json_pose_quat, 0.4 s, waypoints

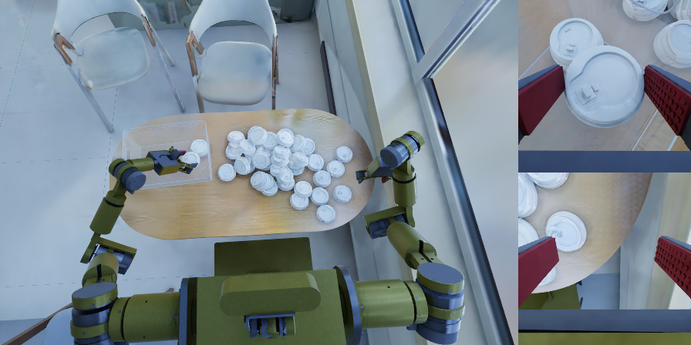R 405 -440 140, -2 -1 -100, -4 -100 1, 83. L 563 292 86, 39 -46 -80, -76 -65 1, 71. Camera 80 12 1234, 33 -1 -94, -5 -100 -1
{"right": {"position": [0.405, -0.440, 0.140], "rotation": [0.004, 1.000, -0.021, -0.008], "gripper": 0.083}, "left": {"position": [0.563, 0.292, 0.086], "rotation": [0.136, 0.862, -0.396, 0.288], "gripper": 0.071}}

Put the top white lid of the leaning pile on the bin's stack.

{"right": {"position": [0.407, -0.439, 0.141], "rotation": [0.003, 1.000, -0.021, -0.007]}, "left": {"position": [0.601, 0.278, 0.081], "rotation": [0.136, 0.861, -0.399, 0.285], "gripper": 0.060}}
